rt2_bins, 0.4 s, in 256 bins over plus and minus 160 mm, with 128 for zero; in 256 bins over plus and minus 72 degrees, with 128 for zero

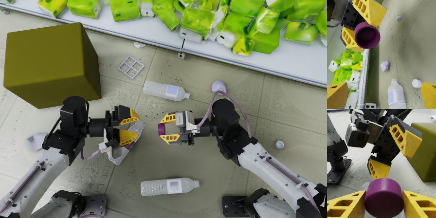R 227 -2 233, -2 99 -14, 100 3 7, 36. L 242 92 211, 8 -97 -21, -46 15 -88, 76. Camera 58 -1 893, 34 0 -94, 0 -100 0

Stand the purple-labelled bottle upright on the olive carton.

0 114 116 129 114 103 134 195 124 139 113 155 165 153 47
